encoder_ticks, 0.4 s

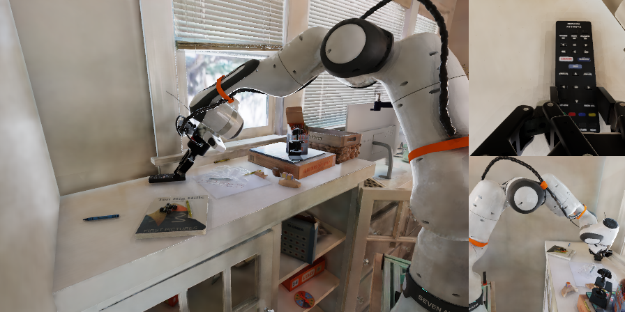R joints -24 28 21 -99 37 148 99, 765 -8 27, 47 43 -77, 69 -73 1, 44. Camera 136 528 332, 54 -79 -29, -83 -56 -2
1772,2370,2289,916,2474,3727,3179,44

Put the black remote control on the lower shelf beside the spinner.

1754,2292,2283,894,2484,3661,3197,4
